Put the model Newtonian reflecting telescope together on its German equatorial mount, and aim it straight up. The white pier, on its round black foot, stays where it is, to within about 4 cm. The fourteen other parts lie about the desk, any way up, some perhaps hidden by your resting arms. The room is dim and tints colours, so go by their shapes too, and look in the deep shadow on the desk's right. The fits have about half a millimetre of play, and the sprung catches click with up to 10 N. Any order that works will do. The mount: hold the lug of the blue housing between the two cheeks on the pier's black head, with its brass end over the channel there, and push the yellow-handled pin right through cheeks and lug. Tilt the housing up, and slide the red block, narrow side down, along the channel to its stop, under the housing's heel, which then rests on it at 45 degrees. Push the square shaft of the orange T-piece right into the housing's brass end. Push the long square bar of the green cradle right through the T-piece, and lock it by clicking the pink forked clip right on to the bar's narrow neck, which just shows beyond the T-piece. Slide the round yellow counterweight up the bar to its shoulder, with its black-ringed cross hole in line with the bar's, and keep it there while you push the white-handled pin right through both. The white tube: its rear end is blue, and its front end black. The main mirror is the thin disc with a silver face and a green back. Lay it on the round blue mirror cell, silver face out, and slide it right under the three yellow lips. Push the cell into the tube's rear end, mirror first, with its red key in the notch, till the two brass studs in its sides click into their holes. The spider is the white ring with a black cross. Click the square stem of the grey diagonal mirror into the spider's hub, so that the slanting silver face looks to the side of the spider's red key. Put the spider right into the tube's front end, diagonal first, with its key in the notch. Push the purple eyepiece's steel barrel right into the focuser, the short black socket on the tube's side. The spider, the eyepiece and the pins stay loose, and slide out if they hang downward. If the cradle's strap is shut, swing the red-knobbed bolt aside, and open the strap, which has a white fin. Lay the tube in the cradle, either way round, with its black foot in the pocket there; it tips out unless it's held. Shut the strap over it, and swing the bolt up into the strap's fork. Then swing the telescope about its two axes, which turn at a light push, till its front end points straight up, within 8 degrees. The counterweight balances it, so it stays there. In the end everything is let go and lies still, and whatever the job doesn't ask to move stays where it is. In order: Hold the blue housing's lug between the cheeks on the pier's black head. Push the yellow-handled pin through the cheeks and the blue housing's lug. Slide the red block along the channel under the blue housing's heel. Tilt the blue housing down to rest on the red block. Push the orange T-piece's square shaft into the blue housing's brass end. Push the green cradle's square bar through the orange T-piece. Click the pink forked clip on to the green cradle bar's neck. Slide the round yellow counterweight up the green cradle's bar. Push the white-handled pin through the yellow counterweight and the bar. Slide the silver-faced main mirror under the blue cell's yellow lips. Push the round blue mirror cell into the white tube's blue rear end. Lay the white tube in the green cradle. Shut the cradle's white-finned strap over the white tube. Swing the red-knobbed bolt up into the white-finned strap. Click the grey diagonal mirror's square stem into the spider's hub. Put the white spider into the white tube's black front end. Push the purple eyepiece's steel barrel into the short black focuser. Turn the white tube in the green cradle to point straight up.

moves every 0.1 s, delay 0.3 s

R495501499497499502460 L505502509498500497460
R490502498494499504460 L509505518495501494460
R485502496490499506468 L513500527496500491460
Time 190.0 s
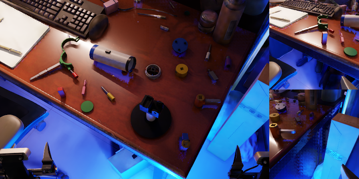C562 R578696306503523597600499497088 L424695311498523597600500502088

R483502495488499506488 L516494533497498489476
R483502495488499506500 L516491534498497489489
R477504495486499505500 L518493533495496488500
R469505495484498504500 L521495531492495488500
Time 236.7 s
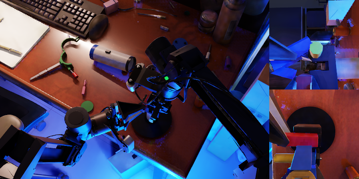C562 R514686336481598511545499589024 L505689335594502535497600502017

R499500498 L500500504
R499500498 L500500504
L500500504
L500500504
R499500498 L500500504
R499500498 L500500504
R499500498 L499500504
R498500498 L499500503
R498500498 L499501503
R498500498 L499501503
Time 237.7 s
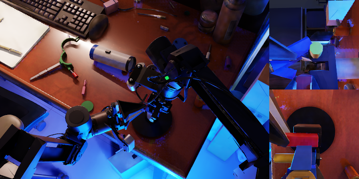C562 R514686336481597511545499589024 L505689336594502535497600502017

R498500498 L500500502499499500514
R498500498 L500500500500500500509
R498500498 L500500500500500500506
R498500498 L500498499
R498500498 L500498499
R499500498 L500497499
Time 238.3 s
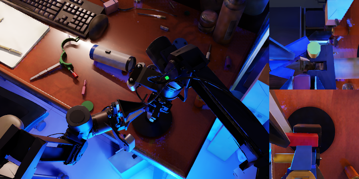C562 R514685336481598511545499589024 L505690336594503535497600500026

R499500498 L500497499
R499500498 L500497499
R498500498 L501497498
R499500498 L501497498
R499500498 L500498499
R499500498 L499497499
R499500498 L500497499
R498500498 L500497499
R499500498 L500497499
R499500498499500501509 L495497497
R498500498 L491498495
R498500498499500500500 L489497493
R497500499 L489496492
R497500499 L493496492501503499500
R497500499499500499500 L495494492502504499500
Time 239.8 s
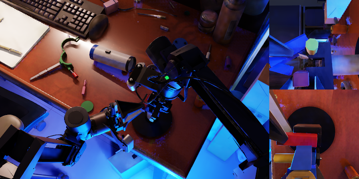C562 R514685336481598511545499589024 L502690336593503537496600500026

R496500499 L495493491502504499500
R496501499 L494493491503504499500
R496501499 L497494491503504499500
R495500500499500500500 L500494493503503499500
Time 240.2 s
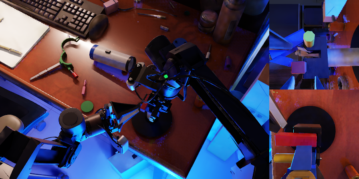C562 R514685336482598509545500589024 L499691335593504537496600499026

R494501500 L501493493503503499500
R494501500500500499500 L501493494503503499500
R493501501 L501494494503503499500
R492501501500499499500 L502494495503503499500
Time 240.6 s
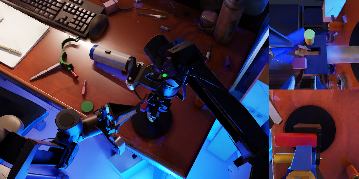C562 R514686336483598508545500589024 L498691334593504537496600499026

R492501501 L502494494503503499500
R492501501 L502494495503503499500
R492501501 L501494495503503499500
R492501501 L501494495503503499500
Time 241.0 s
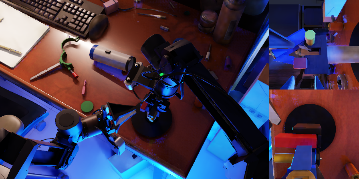C562 R513686337486599507545500589024 L498691334593504537496600499026

R493501501 L502494495503503499500
R492501501 L502494494503503499500
R493501501 L502494495503503499500
R493501501 L501494495503503499500
R493501501 L501494495503503499500
R493501501 L502494495503503499500
R493501501 L502494494503503499500
R493501501 L502494495503503499500
R493501501 L501494495503503499500
R493501501 L501494495503503499500
R493501501 L504494492503503499481
R496501500 L507494490503503499481
R499501498 L508495489503503499491
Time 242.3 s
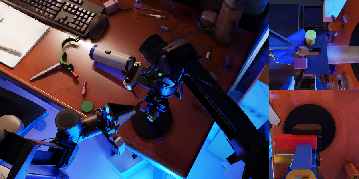C562 R512686337486599508545499589024 L498691334593504537496600499026

R499501498 L508494489503503499500
R499501498 L507494490503502499500
R500500498 L508494490503502499500
R500500498 L506493494503502499500
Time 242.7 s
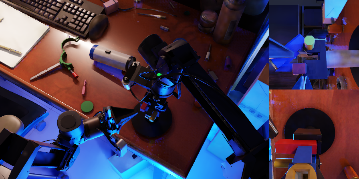C562 R512686337485598509545499589024 L500691332593505536496600498003

R500500498 L505493498503503498500
R500500498 L504493500503503498500
R500500498 L504494500503503499500
R500500498 L504495499502503499500
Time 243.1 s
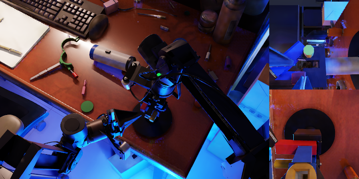C562 R511686337485598509545499589024 L502691332593504537496600499003

R500500498 L504496498502503499500
R500500498 L503496499
R500500498 L502496501
R500500498 L502496502
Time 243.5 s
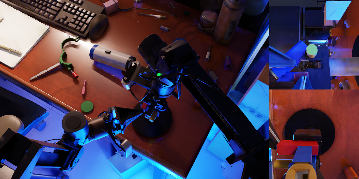C562 R511686337485598509545499589024 L503690332593503535496600500003

R500500498 L502495503
R500500498 L501495504
R500500498 L501495504
R500501498 L500495504
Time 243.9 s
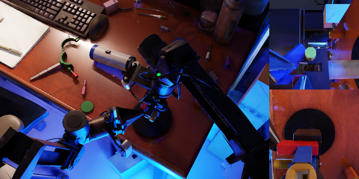C562 R511686337485598509545499589024 L503691332594503533496600500003

L500495504
L500495504
L500495504
L500495504
L500495504
L500495504
L500495504
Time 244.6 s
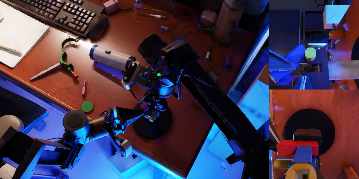C562 R511686337485598509545499589024 L503691332594503533496600500003

L500495504
L500495504
L500495504
R499500499499500500514 L500495504
R499500499499500500509 L500495504
L500495504
R502500503 L500495504
R502500503 L500495504
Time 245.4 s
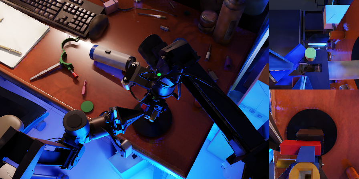C562 R511686336483598507545502589035 L503691332594503533496600500003

R502500503 L500495504
R502500503 L500495504
R502500503 L500495504
R502500503 L500495504
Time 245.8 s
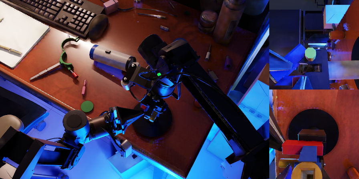C562 R511686336483598507545502589035 L503691332594503533496600500003

R502500503 L500495504
R502500503 L500495504
R502500503 L500495504
R502500503 L500495504
R502500503 L500495504
R502500503 L500495504
R505490502502501498510 L491495500501497500524
R507479501502501499510 L482496495500497500524
R517476503509505499506 L473498500495496501514
R528480506515509498500 L470502506489496501500
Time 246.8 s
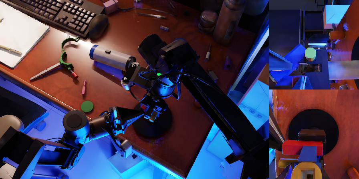C562 R511685336483598506544502590038 L503691332594504534496600499013

R525484510515508498500 L478502504490498501500
R522490516512513498500 L479505505488498501500
R523498520510519497500 L475505508486497500500
R523498520509517496500 L480502506490499499500
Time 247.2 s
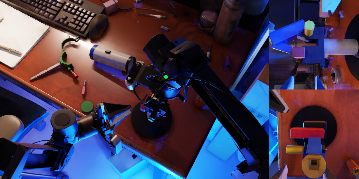C562 R514678333481597514548497588044 L491692336590511543494599488027

R522497521509518496500 L481502507489499499500
R523499520508522496500 L477503510487498498500
R521499519508518496500 L482501507490498498500
R521498520508519496500 L482502506489498498500
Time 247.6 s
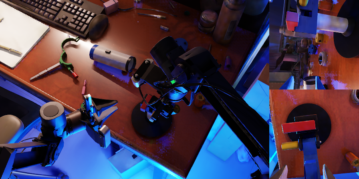C562 R517678333482597518561496579044 L483695341586519546493596472027

R522499521508521496500 L479502509487497497500
R521499520507518496500 L482500507490498497500
R520498520507519496500 L483501507489499496500
R521499520507522496500 L479503510487498495500
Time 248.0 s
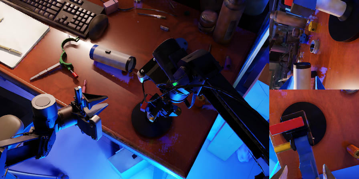C562 R520680335486597521575496566044 L473698347582527551497590457027

R521499519507518495500 L484502507490498496500
R521500519507518496500 L484503507489498495500
R522501519506521496500 L479503511487498493500
R521499519507518496500 L483502508490498494500
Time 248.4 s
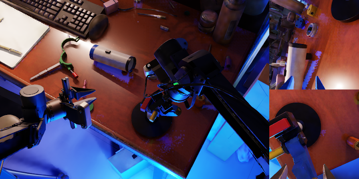C562 R522681336489597523586497552044 L464700353578533553503583444027

R521500519507519495500 L484502507489499494500
R521501519507522496500 L481502511487498493500
R521500519507518495500 L484501508490498493500
R521501519506518495500 L484502507489498492500
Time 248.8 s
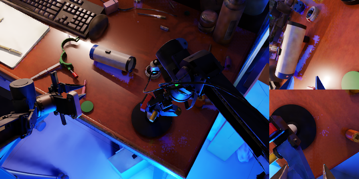C562 R524683337492597523593499536044 L457702358576538552509573433027

R523502520506521495500 L481501511487498491500
R522501518506518494500 L485499508491499492500
R523501518507519494500 L485501508490499491500
R525502519507522494500 L481501512488498490500
